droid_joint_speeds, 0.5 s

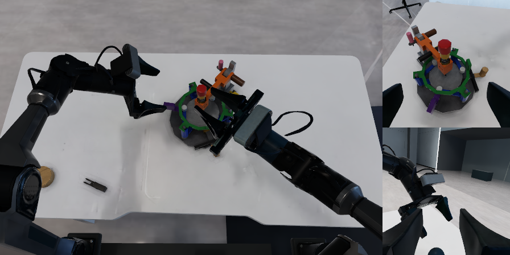R joints 38 74 -40 -27 -34 16, 282 -19 336, 60 80 5, 79 -60 11, 41. L joints -5 100 -76 -60 65 98, 373 103 226, 18 -80 -57, -98 -22 0, 99. Camera 2 1 852, 40 2 -92, 2 -100 -1

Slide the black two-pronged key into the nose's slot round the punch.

[0.73, 0.52, -0.43, 0.99, 0.23, -0.68, 0.59, 0.00, 0.00, 0.00, 0.00, 0.00, 0.00, 0.00]
